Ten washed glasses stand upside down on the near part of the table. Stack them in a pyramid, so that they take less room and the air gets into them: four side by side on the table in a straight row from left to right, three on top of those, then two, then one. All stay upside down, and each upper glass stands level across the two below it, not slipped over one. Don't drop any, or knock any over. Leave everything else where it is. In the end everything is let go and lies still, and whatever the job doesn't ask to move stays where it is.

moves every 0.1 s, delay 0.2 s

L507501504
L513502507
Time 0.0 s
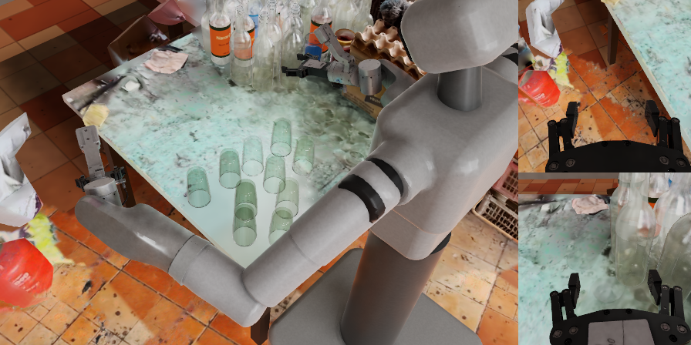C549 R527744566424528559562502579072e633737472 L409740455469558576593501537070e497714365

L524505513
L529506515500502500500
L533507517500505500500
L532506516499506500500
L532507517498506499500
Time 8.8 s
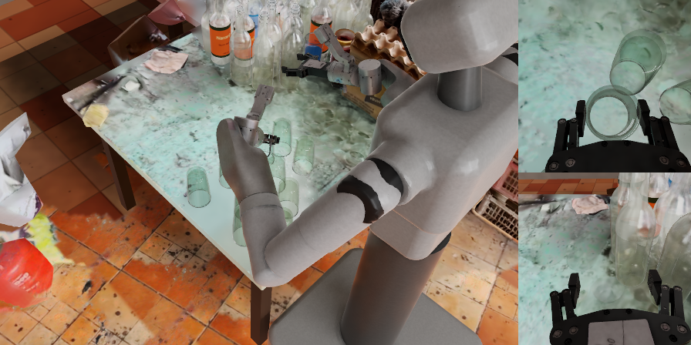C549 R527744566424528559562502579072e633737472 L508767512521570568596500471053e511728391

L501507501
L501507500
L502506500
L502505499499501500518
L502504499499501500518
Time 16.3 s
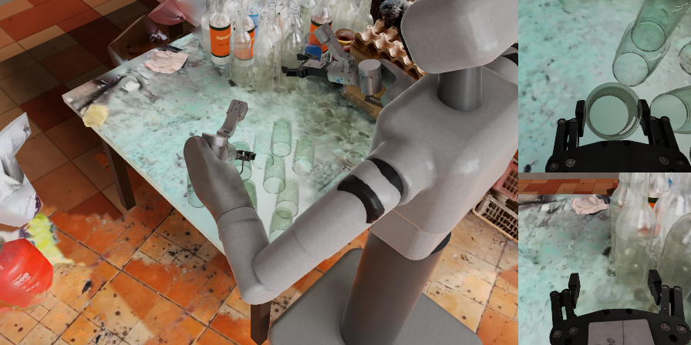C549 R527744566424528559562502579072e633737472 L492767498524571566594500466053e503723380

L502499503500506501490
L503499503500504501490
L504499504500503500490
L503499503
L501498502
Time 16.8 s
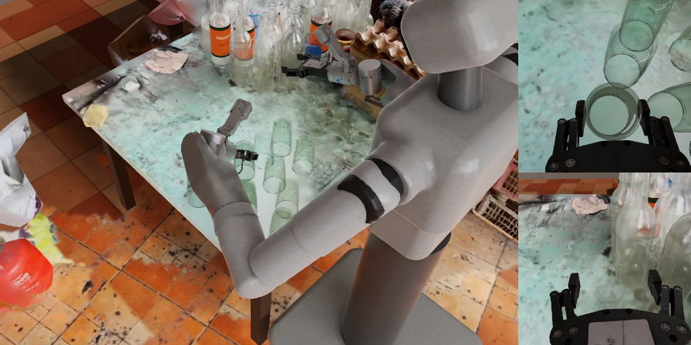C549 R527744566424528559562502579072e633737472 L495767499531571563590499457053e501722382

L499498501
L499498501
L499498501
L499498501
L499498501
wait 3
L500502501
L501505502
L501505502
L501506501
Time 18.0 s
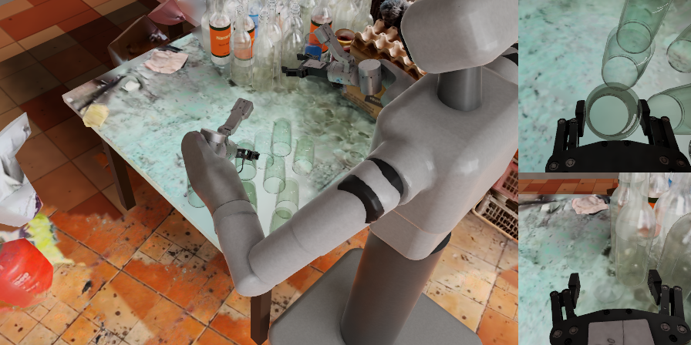C549 R527744566424528559562502579072e633737472 L495767499531571563590500457053e501722383

L501507501
L501507500
L502506500
L501504499500500500517
L502503499500500500517
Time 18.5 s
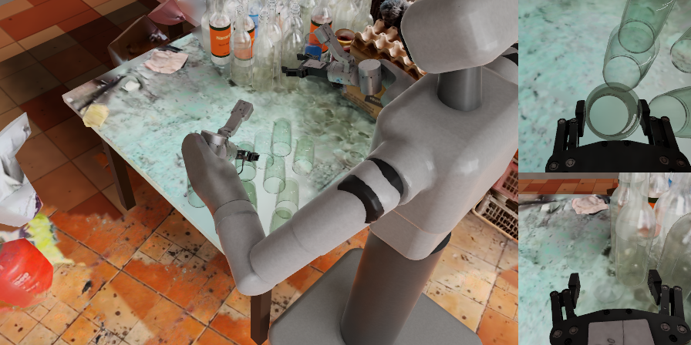C549 R527744566424528559562502579072e633737472 L495769500531571564590500456055e502722384

L501503499500500500514
L501503499
L501503499
L501502499
hold
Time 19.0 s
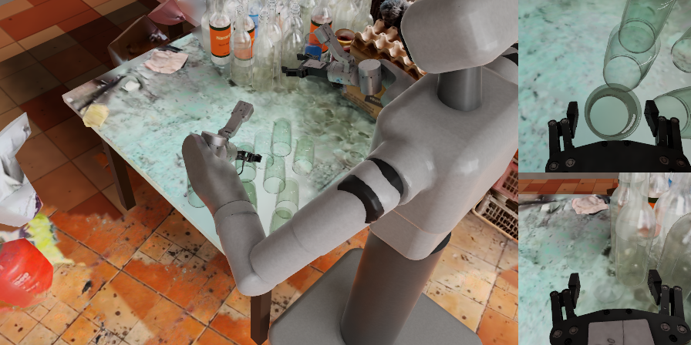C549 R527744566424528559562502579072e633737472 L495770500531570564590500456069e502722384

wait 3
L500494498
L499487497
L493476493500498500500
L489470489500497500500
L481475485501494501500
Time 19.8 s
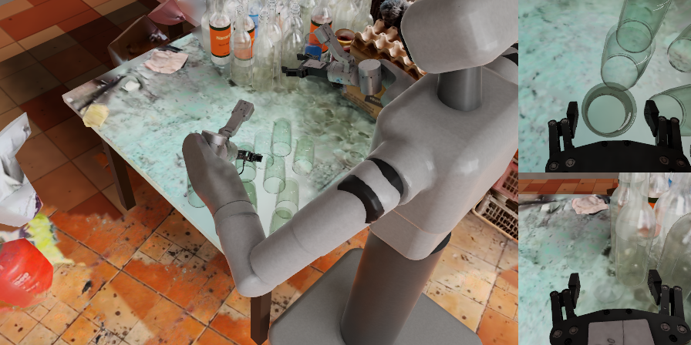C549 R527744566424528559562502579072e633737472 L494764498530571564591499458069e502722381

L476484482501491501500
L474493478500488500500
L474495478500487500500
L474497478500486500500
L474497479500486500500
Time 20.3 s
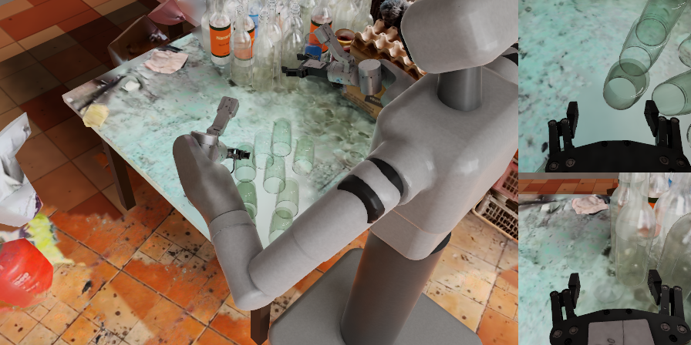C549 R527744566424528559562502579072e633737472 L483758490519571568596500473069e502721373

L474498478500486500500
L475497479500487500500
L485498487500492500500
L487499490500494500500
L487501489500494500500
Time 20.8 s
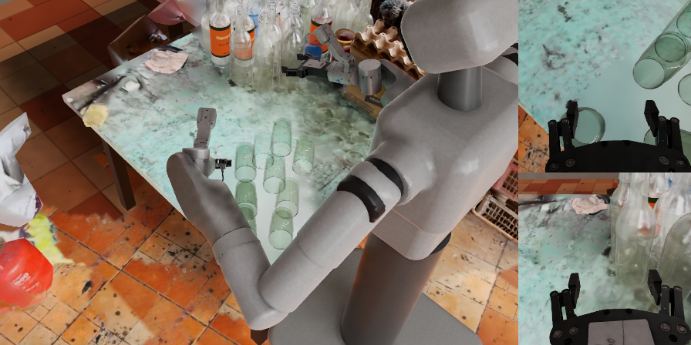C549 R527744566424528559562502579072e633737472 L471758481503571570600500495069e506722366

L486501489500494500500
L492500493500497500500
L494500495500498500500
L494501494
L493502494501498500500
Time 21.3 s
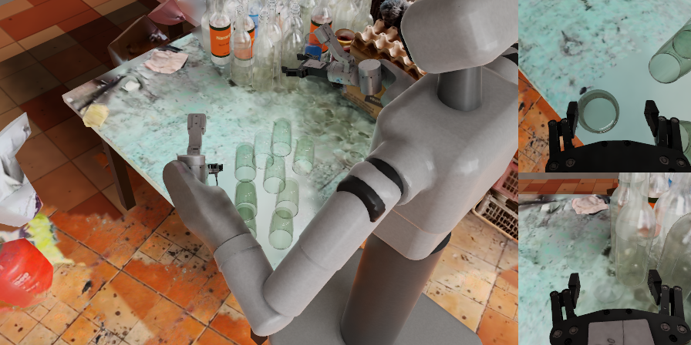C549 R527744566424528559562502579072e633737472 L466758477498571570600500503069e508722364

L493502494
L495503495500498500500
L495502496
L495503496
L495502497
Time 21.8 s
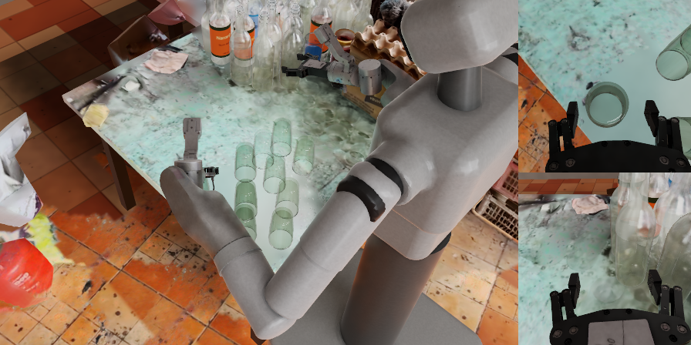C549 R527744566424528559562502579072e633737472 L463759474496571571600501506069e509722362

L497501497
hold
hold
hold
hold
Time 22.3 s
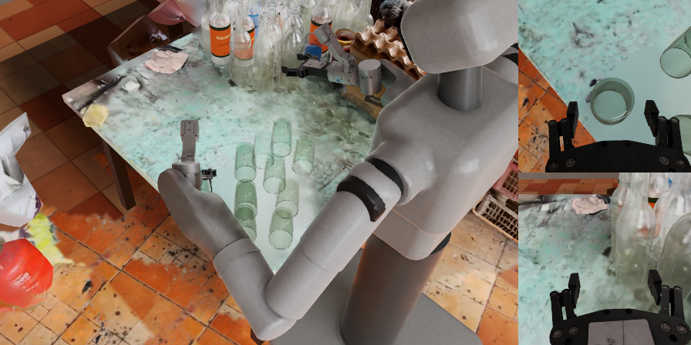C549 R527744566424528559562502579072e633737472 L462760474495571571600501506069e509723362

L501507502
L502514505
L503517507
L502515507
L500511506
L499506504
L499505504
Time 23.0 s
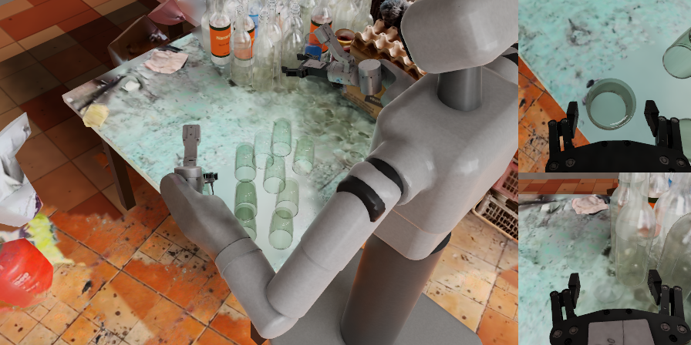C549 R527744566424528559562502579072e633737472 L463766476496571571600500506069e510724364

L499505505
L500506505
L500504504
L499504504500500500492
L499505504500500500492
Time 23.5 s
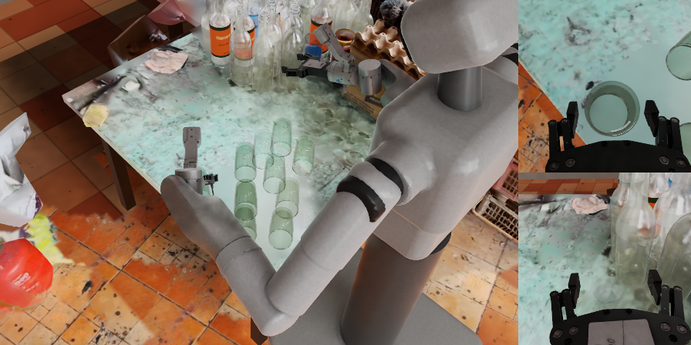C549 R527744566424528559562502579072e633737472 L463769477496571571600500506069e510724365

L500503503500500500484
L500500502500500500484
L499499502500500500484
L499499502500500500484
L500499501500500500492
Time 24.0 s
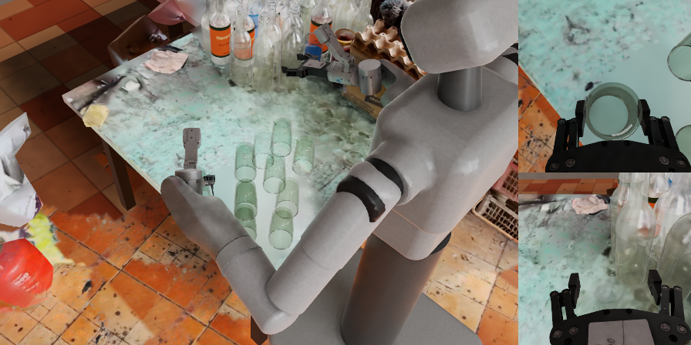C549 R527744566424528559562502579072e633737472 L463771478496571570600500506054e510725366

L500499501500500500492
L500499501500500500492
L503493502
L506487504
L517485510501504501490
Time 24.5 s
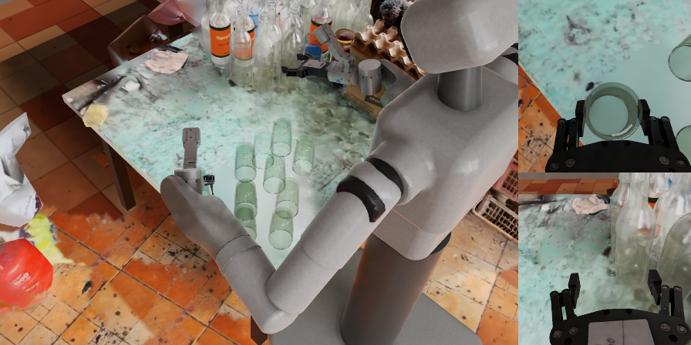C549 R527744566424528559562502579072e633737472 L463770478496572570600499506054e510725367

L525487513501507501490
L519493510501505500490
L515497509500506500490
L516500509500508500490
L516500509500509501490
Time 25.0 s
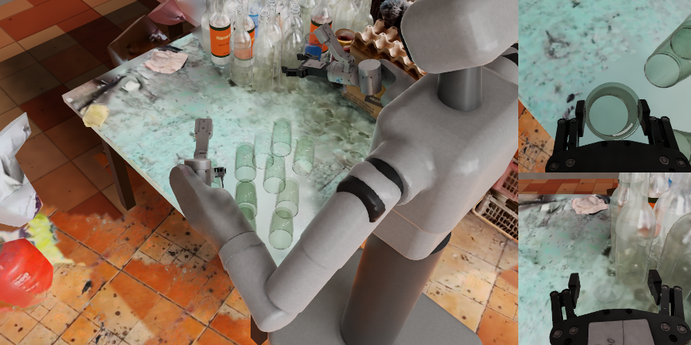C549 R527744566424528559562502579072e633737472 L473766483503571570600499496054e509725367

L508501504500505501490
L507500503500503500490
L507501503500503500490
L507501504500503500490
L506500504500503500490
